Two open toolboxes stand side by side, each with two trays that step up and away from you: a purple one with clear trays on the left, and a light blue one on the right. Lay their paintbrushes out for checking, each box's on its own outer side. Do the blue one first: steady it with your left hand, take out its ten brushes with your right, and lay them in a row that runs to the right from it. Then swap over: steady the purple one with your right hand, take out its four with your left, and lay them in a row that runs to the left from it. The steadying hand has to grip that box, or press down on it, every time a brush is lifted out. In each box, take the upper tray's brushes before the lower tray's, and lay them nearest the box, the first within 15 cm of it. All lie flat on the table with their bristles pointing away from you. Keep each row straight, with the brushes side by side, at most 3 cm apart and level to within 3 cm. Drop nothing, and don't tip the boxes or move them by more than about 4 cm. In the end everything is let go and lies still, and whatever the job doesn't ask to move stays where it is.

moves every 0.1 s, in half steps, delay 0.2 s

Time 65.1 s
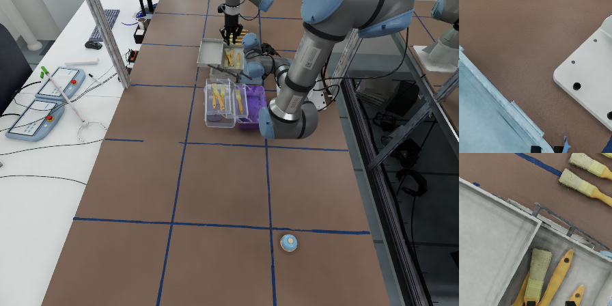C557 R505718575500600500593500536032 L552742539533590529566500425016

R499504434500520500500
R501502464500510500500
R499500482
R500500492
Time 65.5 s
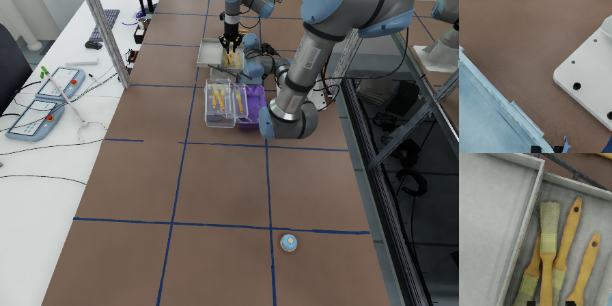C557 R505719563500600500597500524032 L552742539533590529566500425016

R500498496
hold
hold
hold
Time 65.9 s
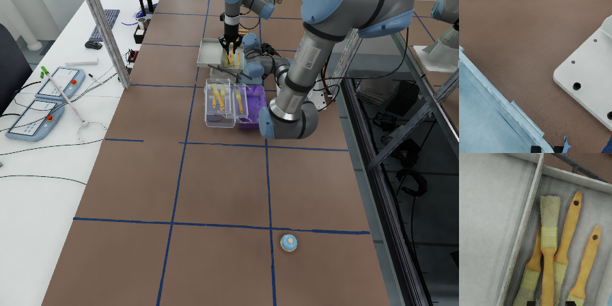C557 R505719561500600500597500523032 L552742539533590529566500425016

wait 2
R500510500
R502522500
R502542500500502500500
R504560500
R502566502
R502568502
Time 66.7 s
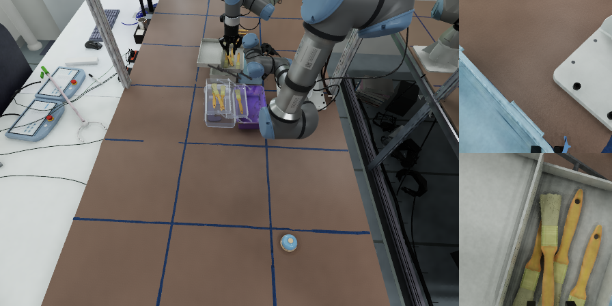C557 R505722561500600500597500523032 L552742539533590529566500425016

R502558502
R500548502
R500534502
R500524502
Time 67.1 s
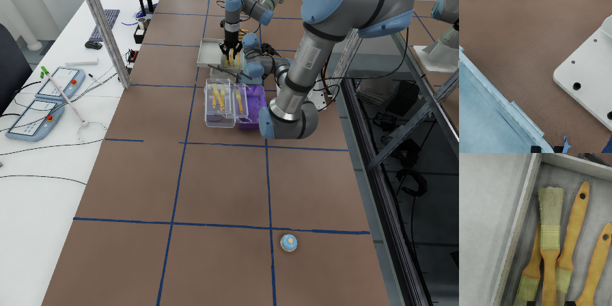C557 R506728561500600500597500522032 L552742539533590529566500425016

R500516502
R500510502
R500508502500502500469
R500506502500502500469
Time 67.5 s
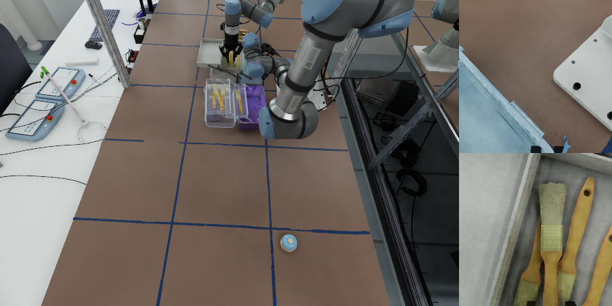C557 R506732561500600500597500522032 L552742539533590529566500425016

R500504502500502500469
hold
R500484500500500500484
R502468500500500500485
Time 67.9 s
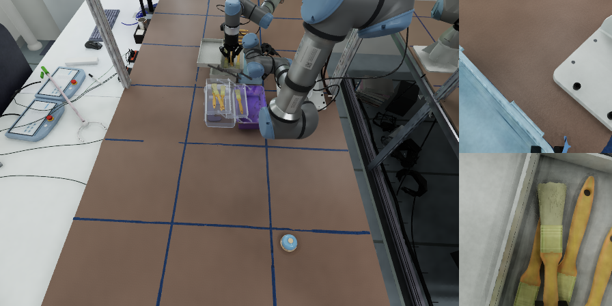C557 R506732561500600500598500522016 L552742539533590529566500425016

R502436508500500500485
R500408512500500500485
R499402518
R499406524
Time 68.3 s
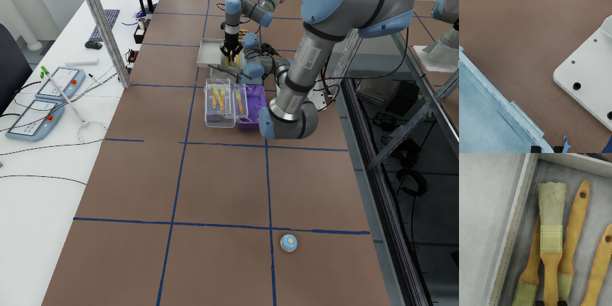C557 R506728562501600500598499521015 L552742539533590529566500425016

R499430520
R499452514
R500472510
R500484504
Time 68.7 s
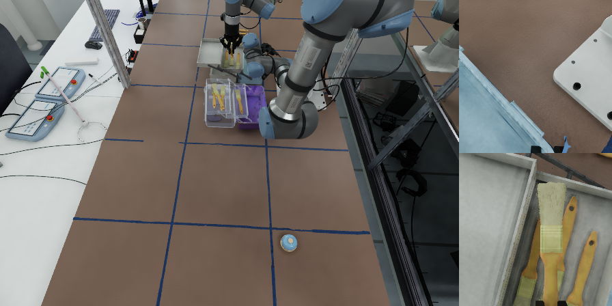C557 R506719564501600500598499521015 L552742539533590529566500425016

R500490502
hold
hold
hold
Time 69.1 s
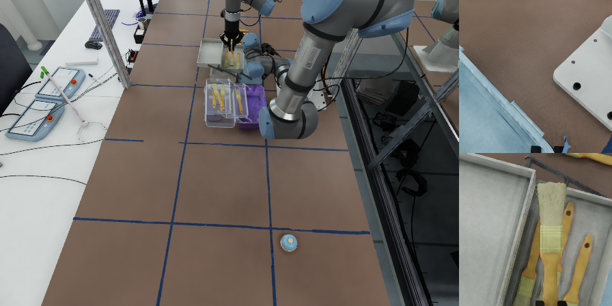C557 R506716565500600500598500521015 L552742539533590529566500425016

R500504498
R500504498
R500504498
R500504498
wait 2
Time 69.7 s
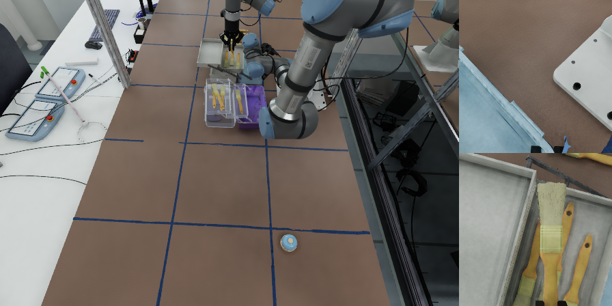C557 R506716565500600500598500521015 L552742539533590529566500425016

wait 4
R503498518500494500490
R505498536500490500490
R515494583500476500490
R521490625500464500490
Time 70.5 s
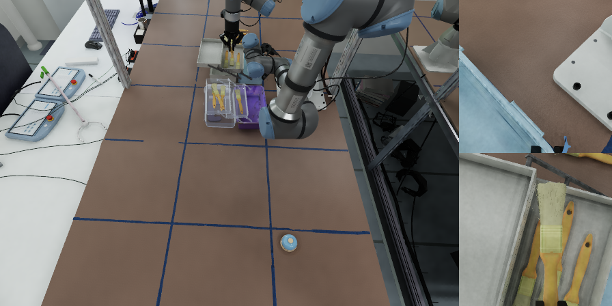C557 R506717566501600500597499522015 L552742539533590529566500425016

R529486663500454500490
R534482689500446500490
R536482703500442500490
R539480709498440500490
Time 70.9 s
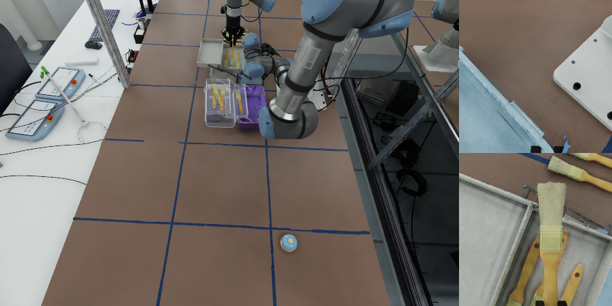C557 R508716578501600500594499534015 L552742539533590529566500425016

R539486713498438500490
R539492715498436500490
R541504713500436500490
R541516713500436500490
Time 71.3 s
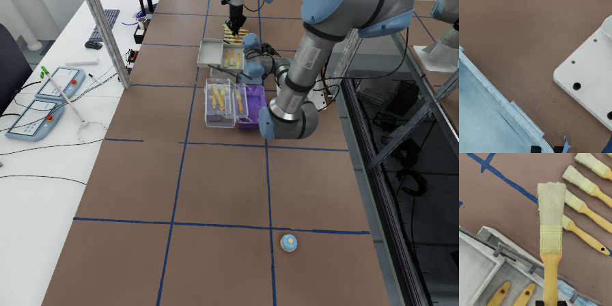C557 R513714603501600500583499556015 L552742539533590529566500425016

R541532711500436500490
R541546709500436500490
R540560705500436500490
R538572705500438500490
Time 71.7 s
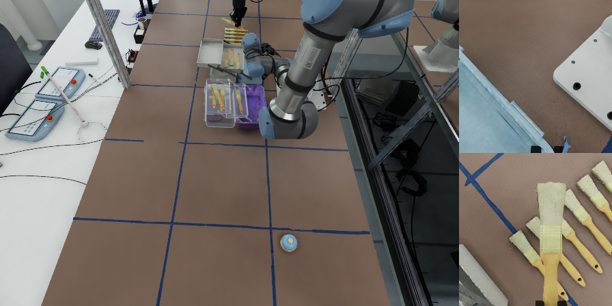C557 R518717632500600500562500579015 L552742539533590529566500425016

R538578705500438500490
R538580703500438500490
R540582703500438500490
R540582703500438500490
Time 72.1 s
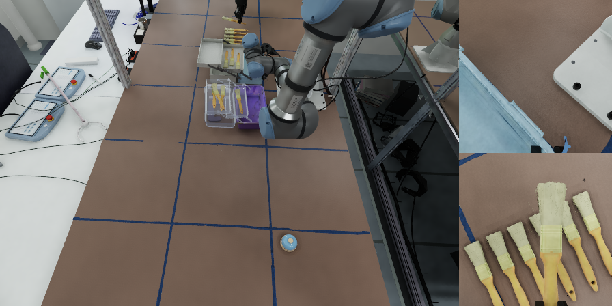C557 R522726656500600500539500592015 L552742539533590529566500425016

R538588685500444500490
R535594667500450500490
R525598623500462500490
R519602585500474500490
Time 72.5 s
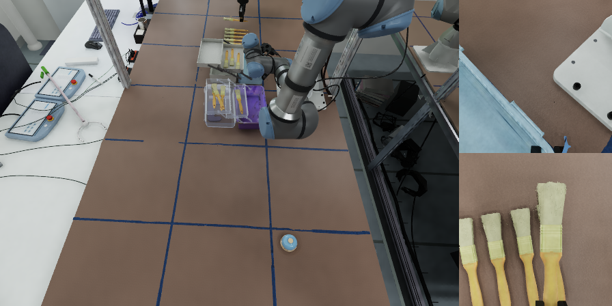C557 R526736679500600500515500599015 L552742539533590529566500425016

R512584550500486500490
R507566526500492500490
R502542512
R502526506
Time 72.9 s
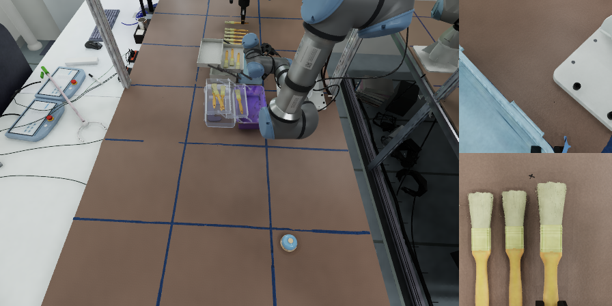C557 R528748689500600500505500600015 L552742539533590529566500425016

R500516504500500500514
R500508502500500500513
R500504502500500500513
R500502500500500500513
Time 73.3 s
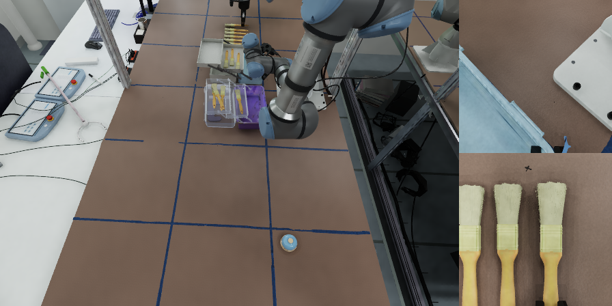C557 R528750689500600500505500600015 L552742539533590529566500425016

R500502500500500500507
hold
hold
hold
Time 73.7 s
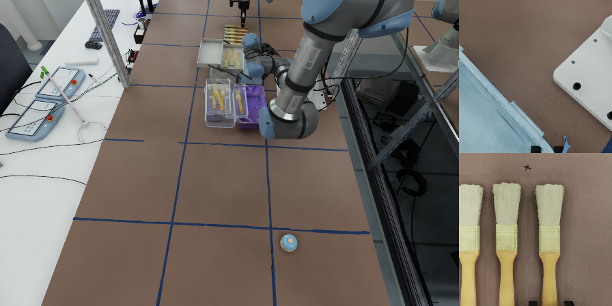C557 R528751689500600500505500600028 L552742539533590529566500425016

hold
R500480500
R500460498
R495428472500488500500
R492404446500478500500
R484396399500458500500
R478394361500442500500
R473396329500430500500
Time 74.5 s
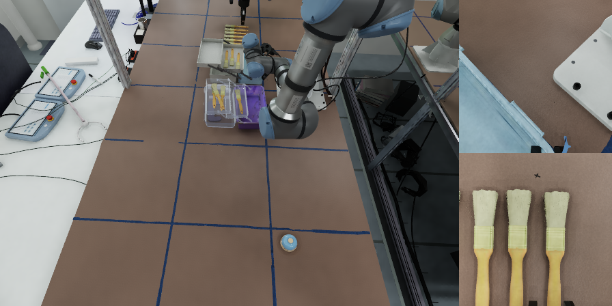C557 R527744686500600500501500600028 L552742539533590529566500425016

R468398309500422500500
R468400299500418500500
R468400295500416500500
R467406291500416500500
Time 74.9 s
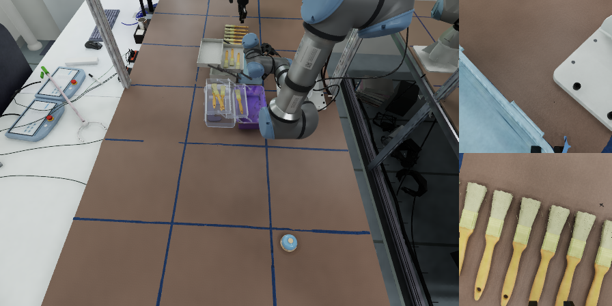C557 R524732667500600500474500597028 L552742539533590529566500425016

R467410289500414500500
R465424285500414500500
R465436281500412500500
R465458279500412500500
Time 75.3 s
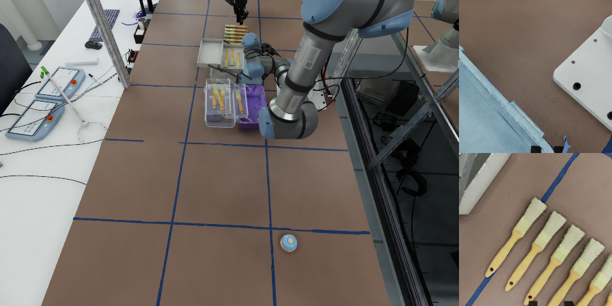C557 R520721642500600500442500582028 L552742539533590529566500425016

R465474275500412500500
R465494275500414500500
R465508275500414498500
R465518277500416498500
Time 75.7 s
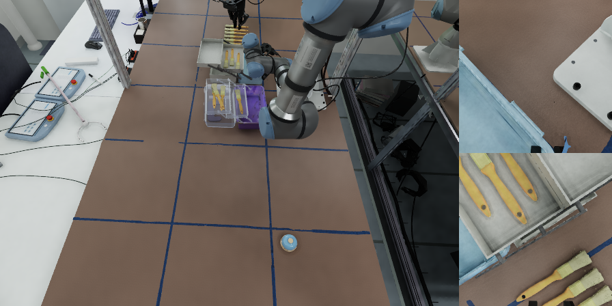C557 R515715616500600500417500555028 L552742539533590529566500425016

R465522279500418498500
R470520315500430500500
R476518349500444500500
R486512398500462500500
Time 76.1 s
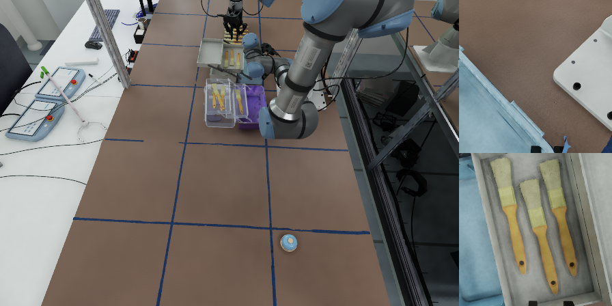C557 R510717589500600500403500523028 L552742539533590529566500425016

R491508438500478500500
R497504468500488500500
R499502486500494500500
R500500494
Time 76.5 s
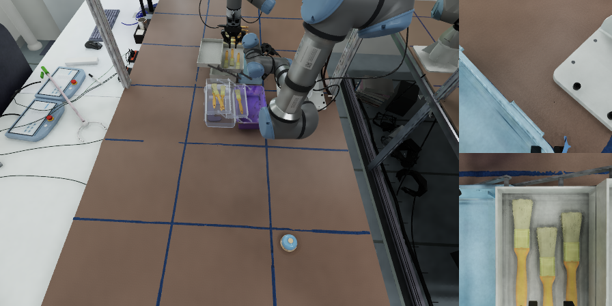C557 R508719574500600500400500504028 L552742539533590529566500425016

hold
hold
hold
hold
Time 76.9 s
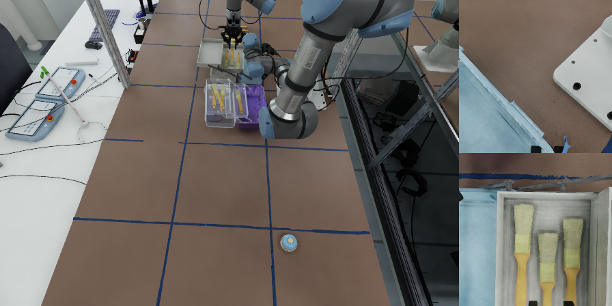C557 R508719573500600500400500503028 L552742539533590529566500425016

hold
R500514502
R498528502
R498552502
R498572502
R498578502
R500578502
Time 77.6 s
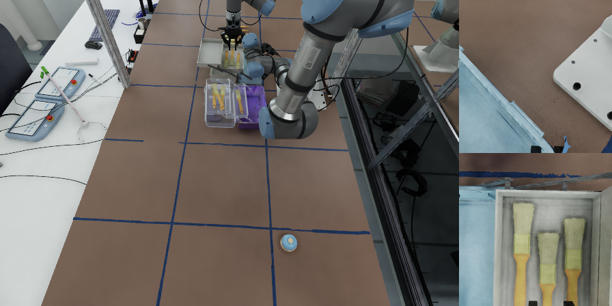C557 R508722573500600500400500503028 L552742539533590529566500425016

R500564502
R500550502
R500536500
R500524500
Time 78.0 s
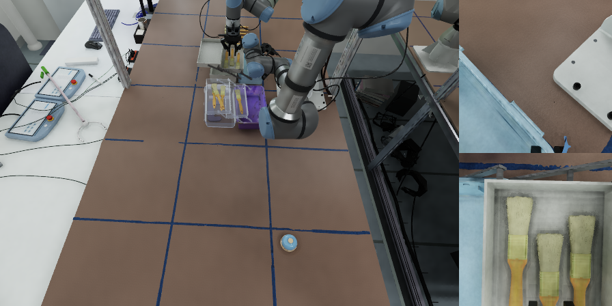C557 R508731573500600500400500503028 L552742539533590529566500425016

R500516500
R500510500
R500506502500500500472
R500504502500500500472
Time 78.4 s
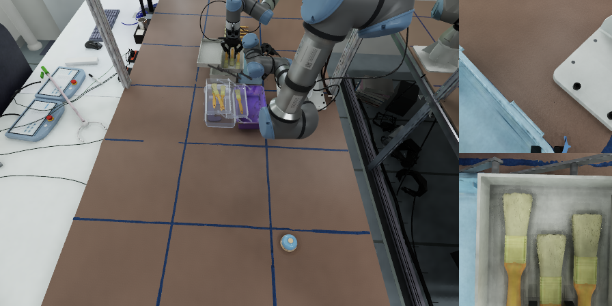C557 R508734573500600500400500503028 L552742539533590529566500425016

R500502502500500500472
hold
R500482500500500500480
R500464500502500500480
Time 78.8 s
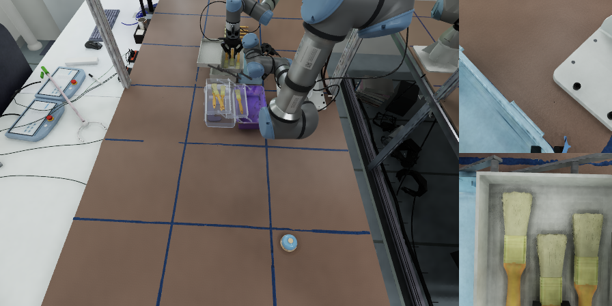C557 R508735573500600500400500503021 L552742539533590529566500425016

R500430506502500500480
R498398512
R499390518
R499392526
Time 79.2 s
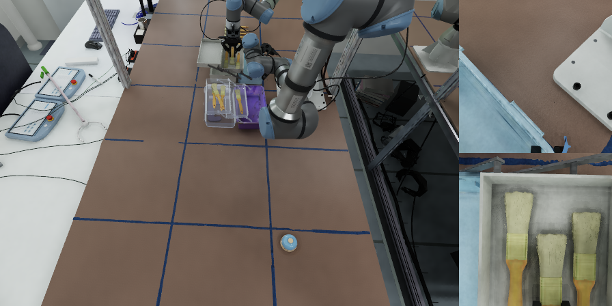C557 R508731574500600501400500503021 L552742539533590529566500425016

R501420520
R501446514
R500468510
R500482504
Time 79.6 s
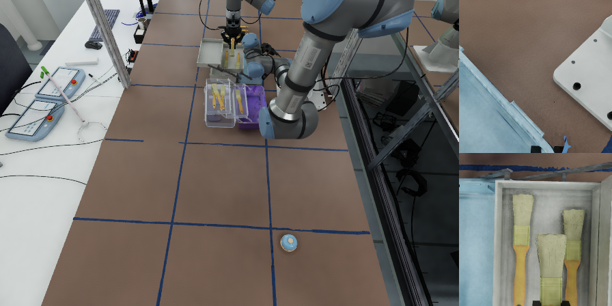C557 R508720576500600501400500503021 L552742539533590529566500425016

R500490502
R500494500
hold
hold
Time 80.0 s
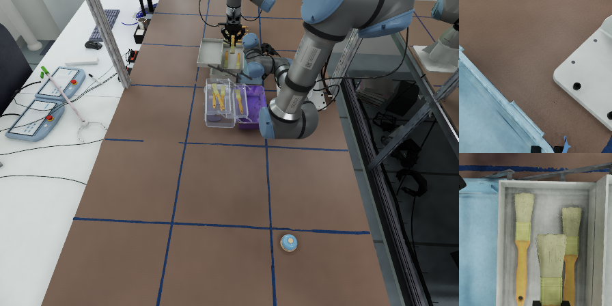C557 R508716577500600501400500503021 L552742539533590529566500425016

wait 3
R501500520500508500490
R502498540500514500490
R506492594500534500490
R510486640498550500490
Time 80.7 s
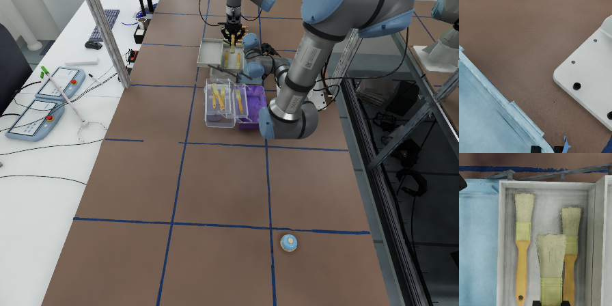C557 R508716578500600501400500504021 L552742539533590529566500425016

R511482680498564500490
R514480706500572500490
R517486719500578500490
R517494727500582500490
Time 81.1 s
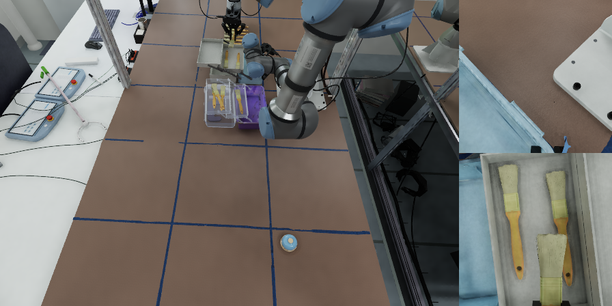C557 R509715595500600500403500525021 L552742539533590529566500425016

R519508729500584500490
R519520729500584500490
R519538727500584500490
R519552725500584500490
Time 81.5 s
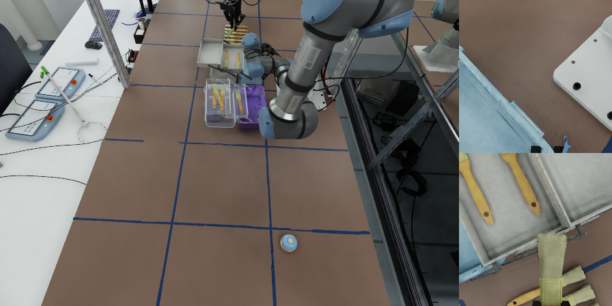C557 R510715619500600500415500552021 L552742539533590529566500425016

R519566725500584500490
R519574725500584500490
R519580723500584500490
R519582723500584500490
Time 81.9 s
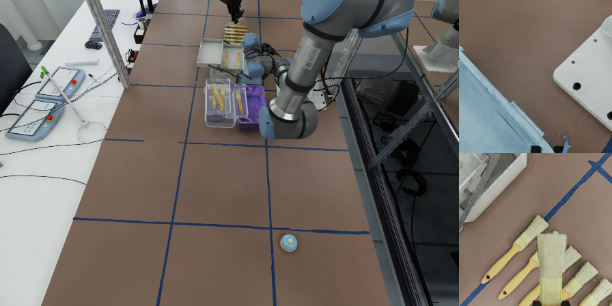C557 R512720646500600500438500578021 L552742539533590529566500425016

R519584723500584500490
R519584723500582500490
R518588705500576500490
R518594689500570500490
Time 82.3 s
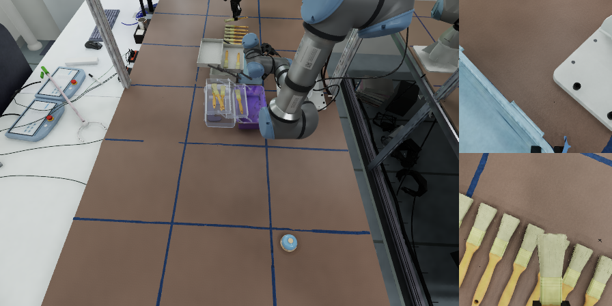C557 R514730673500600500469500595021 L552742539533590529566500425016

R514600642500552500490
R512606600500536500490
R508588560500522500490
R505568530500512500490
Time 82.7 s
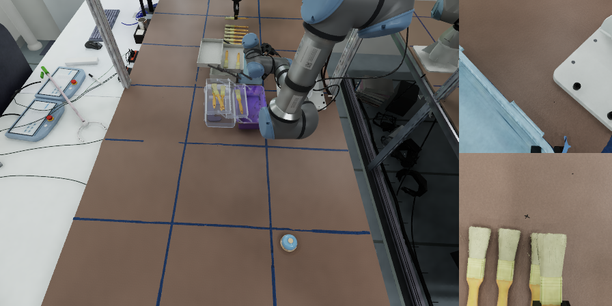C557 R516741695500600500497500600021 L552742539533590529566500425016

R503546514500506500490
R500528506
R500518502500502500517
R500510502500500500517
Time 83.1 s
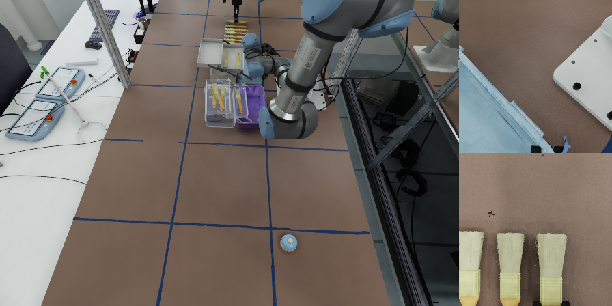C557 R516750700500600500504500600021 L552742539533590529566500425016

R500506502500500500517
R500504500500500500517
R500502500500500500510
hold
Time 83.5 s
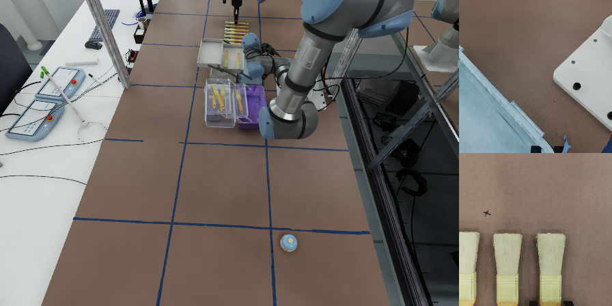C557 R516752701500600500504500600033 L552742539533590529566500425016

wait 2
R500480500
R500460500
R499430478500494500500
R500404456500486500500
R500398408500470500491
